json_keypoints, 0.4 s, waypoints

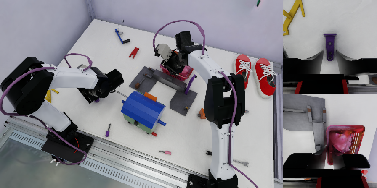R 461 -15 61, 29 46 -84, 95 -20 23, 19. L 221 313 34, 30 69 -65, 92 -40 1, 47. Camera -153 -67 800, 50 17 -85, 33 -94 1
{"right": {"points": [426.1, -70.5, 161.8, 442.8, -11.4, 56.9, 480.1, -19.0, 65.8]}, "left": {"points": [184.8, 230.3, 112.4, 252.0, 300.1, 34.2, 190.6, 326.6, 33.7]}}

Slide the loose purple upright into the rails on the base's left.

{"right": {"points": [426.2, -70.7, 161.7, 442.6, -11.4, 56.8, 480.3, -19.1, 65.8]}, "left": {"points": [189.4, 237.3, 103.5, 258.0, 307.2, 26.5, 196.9, 334.2, 25.6]}}
